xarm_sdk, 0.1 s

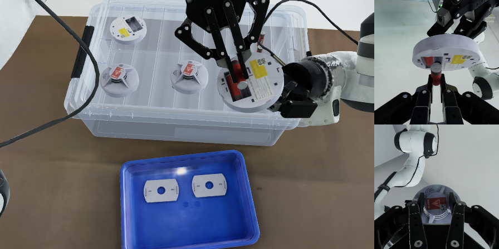R 322 -59 454, -54 72 44, -76 -64 11, 45. L 313 -33 520, -66 -38 -65, 26 -93 27, 13. Camera 1 13 910, 50 4 -87, 7 -100 -1
right.set_servo_cartesian([322.0, -59.3, 453.9, 14.3, 63.2, 143.0])
right.set_gripper_position(438)
left.set_servo_cartesian([313.0, -33.0, 519.5, 157.2, 45.0, -1.0])
left.set_gripper_position(128)

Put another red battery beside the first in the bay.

right.set_servo_cartesian([322.2, -59.5, 454.0, 14.2, 63.1, 142.9])
right.set_gripper_position(50)
left.set_servo_cartesian([313.2, -33.3, 519.8, 157.2, 45.0, -1.1])
left.set_gripper_position(2)
